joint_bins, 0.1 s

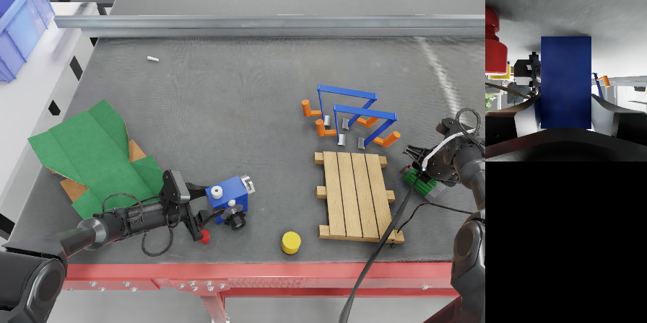R joints -28 101 -75 -7 41 20, 380 -519 79, 34 -28 -89, 68 73 3, 26. L joints -14 111 -50 72 -55 -34, 357 27 74, 32 -89 -32, 94 34 0, 54. Camera 0 -9 746, 57 -5 -82, -10 -99 -1

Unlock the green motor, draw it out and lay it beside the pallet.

128 128 128 128 128 128 144 128 128 128 128 128 128 41
